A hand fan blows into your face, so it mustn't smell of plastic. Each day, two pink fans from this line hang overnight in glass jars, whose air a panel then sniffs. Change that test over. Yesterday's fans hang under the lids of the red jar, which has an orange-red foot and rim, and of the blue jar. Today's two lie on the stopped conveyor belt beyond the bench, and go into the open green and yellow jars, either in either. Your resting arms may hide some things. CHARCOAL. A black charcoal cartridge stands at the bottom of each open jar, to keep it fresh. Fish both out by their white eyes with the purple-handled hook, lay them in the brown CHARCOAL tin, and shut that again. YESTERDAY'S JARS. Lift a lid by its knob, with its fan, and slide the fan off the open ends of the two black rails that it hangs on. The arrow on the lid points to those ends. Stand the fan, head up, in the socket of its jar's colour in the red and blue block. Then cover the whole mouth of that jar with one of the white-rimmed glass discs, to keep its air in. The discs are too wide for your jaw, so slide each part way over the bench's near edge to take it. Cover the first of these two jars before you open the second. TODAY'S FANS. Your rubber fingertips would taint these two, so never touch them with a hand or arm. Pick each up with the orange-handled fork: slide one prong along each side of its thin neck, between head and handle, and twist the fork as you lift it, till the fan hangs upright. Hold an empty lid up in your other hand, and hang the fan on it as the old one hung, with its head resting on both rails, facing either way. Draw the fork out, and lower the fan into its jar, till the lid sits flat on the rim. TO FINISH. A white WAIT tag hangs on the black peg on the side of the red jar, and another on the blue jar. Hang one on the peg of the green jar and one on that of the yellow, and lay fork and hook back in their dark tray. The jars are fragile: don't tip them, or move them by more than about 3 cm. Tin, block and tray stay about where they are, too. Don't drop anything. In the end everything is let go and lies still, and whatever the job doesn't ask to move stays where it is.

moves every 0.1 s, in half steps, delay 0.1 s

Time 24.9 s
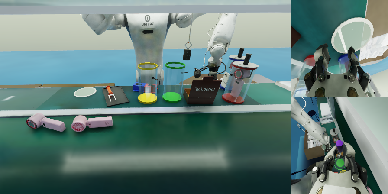C529 R558481434588542479477499403017e438502445 L615605469512599510526487596059e626471490

R560578492500490502490
R546590491500490502490
R527596486500492502490
R517596489500492502490
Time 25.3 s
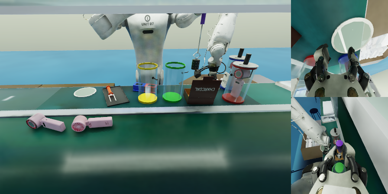C529 R568498432589542485484498401017e443509446 L615605469512599510526487596059e626471490

R507588488500494500490e495560510
R501580488500496500490e493556512
R500568492502496502490
R500558494500494502490
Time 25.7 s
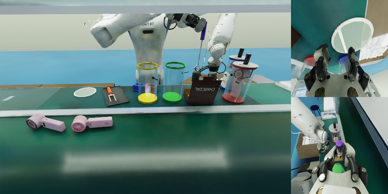C529 R569513430590542488488497401017e441518447 L615605469512599510526487596059e626471490

R502548494498494500490
R502546494500496502490
R502538496500496502490
R504534496500494502490
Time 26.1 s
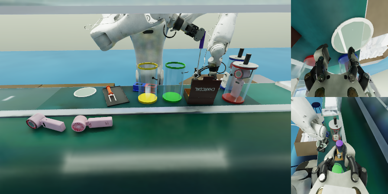C529 R569523430590543492493495400017e440522448 L615605469512599510526487596059e626471490

R504528496
R504524496500498500490
R502520500498496500490e504516506
R502520500
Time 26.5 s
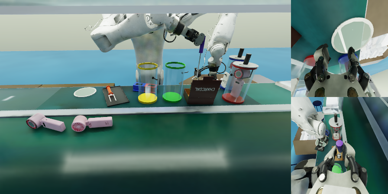C529 R570527429590543494496494400017e440524449 L615605469512599510526487596059e626471490

R502510498
hold
hold
hold
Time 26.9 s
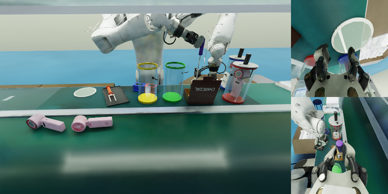C529 R570528429590543494496495400017e440526450 L615605469512599510526487596059e626471490

hold
hold
hold
hold
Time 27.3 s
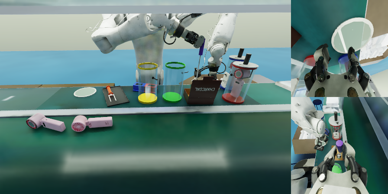C529 R570528429590543494496495400017e440526450 L615605469512599510526487596059e626471490

hold
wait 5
R496520498502498500490
R492542494504496500490
R491564490506498502490
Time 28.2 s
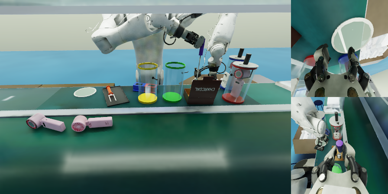C529 R569533429590543497498496400017e440528450 L615605469512599510526487596059e626471490

R495570490506502502490
R506556494
R514542495504500500490
R536522498
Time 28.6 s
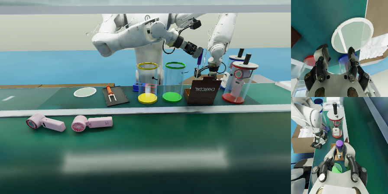C529 R570542427590543497497499400017e441531452 L615605469512599510526487596059e626471490

R554512499
R562514500e567504508
R562522496e565506510
R554536495504500502490
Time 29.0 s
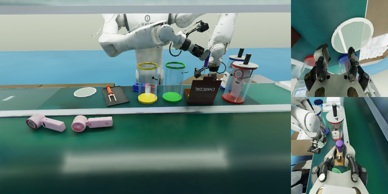C529 R582545427590542497498499400017e450531453 L615605469512599510526487596059e626471490

R546542495
R526532496
R518530499502500502490
R514530497
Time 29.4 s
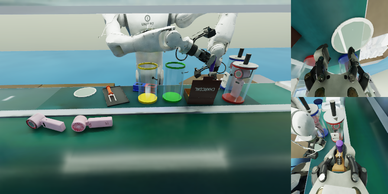C529 R589550426590543498498500400017e458532455 L615605469512599510526487596059e626471490

R514534497502500500490
R508522498
R506520500
R504518500502500502490
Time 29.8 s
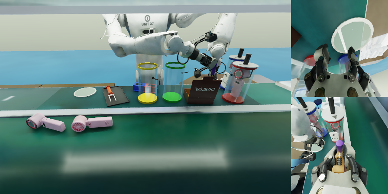C529 R591555425591542498498501400017e460533456 L615605469512599510526487596059e626471490

R504518500
R504514500
R502510500
R502512500
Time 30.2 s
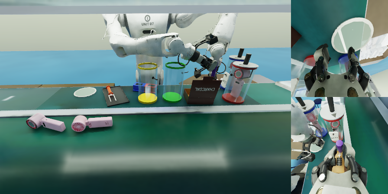C529 R591557425590543499498502400017e462533456 L615605469512599510526487596059e626471490

R502512500
R502514502
R502510500
R500508500
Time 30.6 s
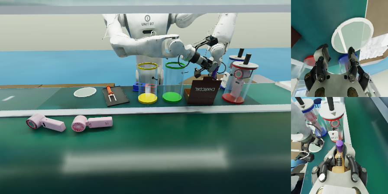C529 R592559425590543499498502400017e462533457 L615605469512599510526487596059e626471490

hold
hold
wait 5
R499500482
R500500464
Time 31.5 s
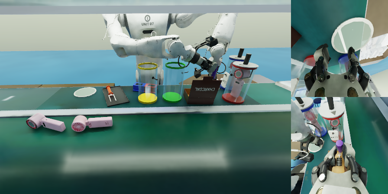C529 R592560424590543500498502400017e463532456 L615605469512599510526487596059e626471490

R500476468
R501452486
R501422512498502498490
R500404526498504498490
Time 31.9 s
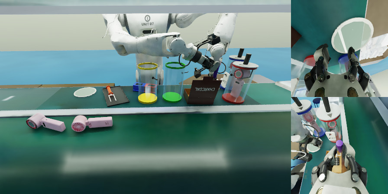C529 R591553421590544498496502400017e463530455 L615605469512599510526487596059e626471490

R487394557508508500490
R475394578518512503490
R445402591522514507490
R423412587525518509490
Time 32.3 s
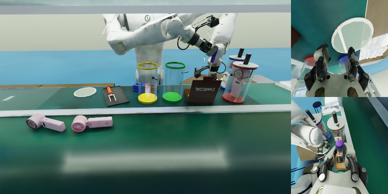C529 R583532436587549494484516403017e456529453 L615605469512599510526487596059e626470490

R394434568525520515490 L487484483494498506500
R377454555525520519490 L474468467489496513500
R364476536523522521490 L459442442481496519500
R359490526521520521490 L448424427475494523500
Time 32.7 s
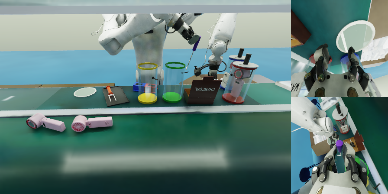C529 R561526446579561492468529410017e445528451 L610599463503600504524496597059e624465493

R357506514519520523490 L445408411469494524496
R358514506517518523490 L445404409467494524500
R360522502517518525490 L446402405465494526494
R360526496517518525490e389460513 L448402405467494526500
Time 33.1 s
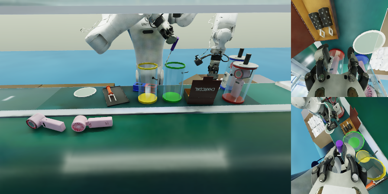C529 R533530448565575492451534420017e426525452 L598581445485597481518521596055e621455499

R359534492518518527490e385456523 L450410399467494526494
R359540486518518529490 L448416395468494528495e520520535
R363550490520518529490 L450446399471494526494e533546516
R365556486518518531490 L452472405475494523500
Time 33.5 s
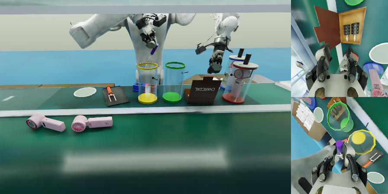C529 R505538447549587497436534432017e406517457 L588565425469586460508544590048e623457505

R369566484518516533490 L462510430487496515500
R373572481520516533490 L467538450494498506500
R382586477524518535490 L470550466
R390594474524518537490e473450520 L472550474
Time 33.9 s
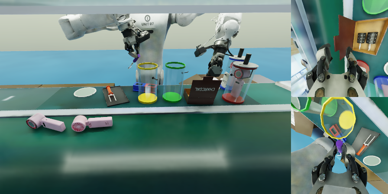C529 R480553444528596506422527444017e392509464 L581570413465582454504550586046e629470502

R404606474524516539490 L484528509500500502494
R416614469524516539490 L494508542502500502494e504498530
R438626472526514539490 L497498558490500503493e490452533
R452632469526514537490 L502498562480500501495
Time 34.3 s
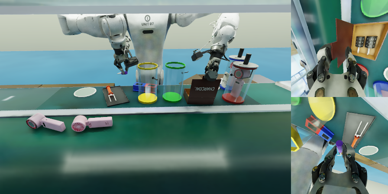C529 R463576438504598522411513456017e395505462 L579573417464579451502554584040e630474503

R470624472524512533490 L504508566474500500500
R481618475524510529490e587530449 L504512560468500500500
R493592484515506517490 L500520560466500502500
R495574490507504510490 L502526560466500502500
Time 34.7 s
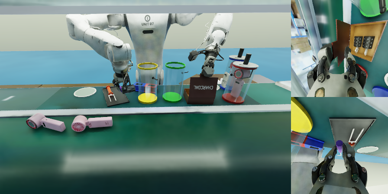C529 R459598433488593536407502463017e408510454 L580573427464564432503574568037e629468506

R500552498 L499534558466500504500
R500542502e523502491 L499538558466498504500
R500528502e519488489 L503542554466498504500
R496520498 L505546550466498504500
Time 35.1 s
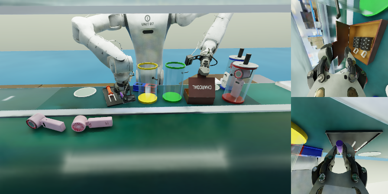C529 R459608434487592537407502464017e413513452 L579577437462541417503590544037e632480507

R498508496500500502525 L505554548474498502500
R500502498500500500525 L505562550480498501500
R502500500500500500521e512476491 L504564540490498503500
R500500500500500500505e513472489 L504568532
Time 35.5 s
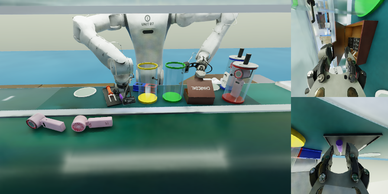C529 R460609434488592538407502464040e414512451 L580588445462527411501596529037e634497511

R496496496 L501552520
R498498498 L501542514
L500532508
Re514476493 L498526506
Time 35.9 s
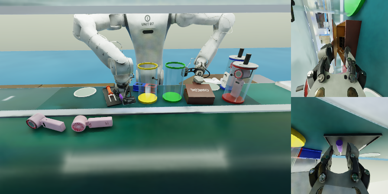C529 R459609433487592537407501464041e416509450 L581596448462527411501596529037e633506514

Re514476493 L498514504
R496498496 L498504502
R500500498
hold
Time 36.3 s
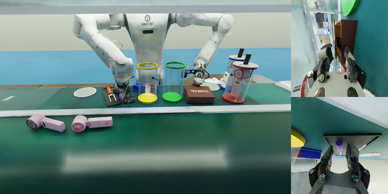C529 R459609433486592537407500464041e417507449 L581598448462527411501596529037e633508515

hold
hold
hold
hold
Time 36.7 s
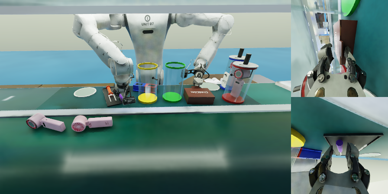C529 R459609433486592537407501464041e417506449 L581598448462527411501596529037e633507514

hold
hold
R500474500 L498500506508500496500
R500448500 L497498510516500493500
R486442501496496498500 L499492514525500488500
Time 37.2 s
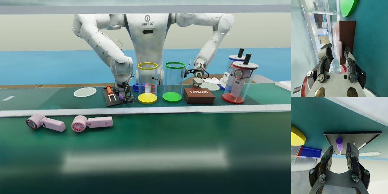C529 R459604433486592537407501464041e415503450 L580598449463533413503594534037e633504513

R472450504490492497500 L497488518531500486500
R438476510484480495500e438448530 L495486518529500488500
R415496515479468491500e422452545 L495486516527500488500
R391498524481456489505 L511468509518494501500
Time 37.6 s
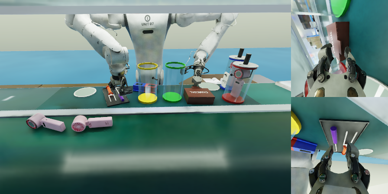C529 R448599434486596524413500450041e404495456 L580597453468555423511583554037e634491509

R388490531483450485505 L522450505511486513500
R388484531489448481506 L542436504506476526500
R389482529495448478500 L552424503502468534500
R385482523499448478505e406518632 L562422500502466536505
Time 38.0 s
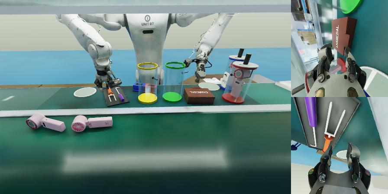C529 R426597439492599512440505420047e385490475 L587584453471552420486580558037e631476506

R383484521501450476500e420538637 L562422498502464538505
R377496517500452474506 L566420492498462538506e475428544
R368506512500454474500 L568418490496462540500e472432564
R383526517501460484506 L569422486496460540500
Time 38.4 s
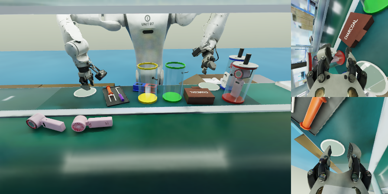C529 R402596442506599513479514403053e372495496 L600569453479546414448569550043e626462510

R401540522500466492500 L567426484498460538500
R448546529500474500500 L565428482498462538505
R462544532499476510500e505470486 L565430482498464538505
R492536527499486510500e507476482 L565438480496464538505
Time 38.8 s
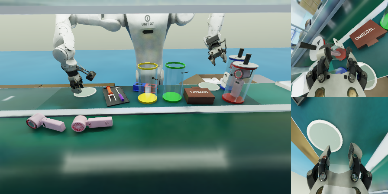C529 R389605447504599512498512401057e371495500 L613556450491542410419549532047e619451520

R505522520500492508500 L565442480496462538500
R507510510500496504500 L563450476498462540500
R502504506 L562454472498464538500
Re511472477 L554466469498468534505
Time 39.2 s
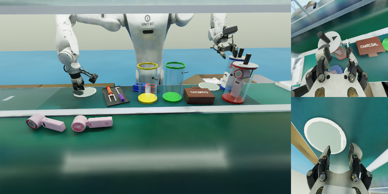C529 R390607449501599512501512401057e372491497 L627546445505541409402518503050e613446528

Re512464471 L548476469498472530505
L532486472497480522500
L525490477499486516500
L515496483499490512500
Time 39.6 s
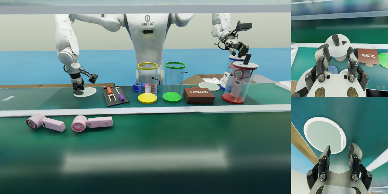C529 R389607449500599512501512401057e374488494 L633544441511542410401503489054e612446530

Re516466469 L511496487498494506500
Re516466471 L504498494
R494498500 L502498496
R500500500
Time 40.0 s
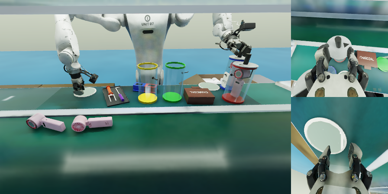C529 R389607449500599513502513401057e375485492 L635544440513542410401501486054e613446530

hold
hold
hold
hold
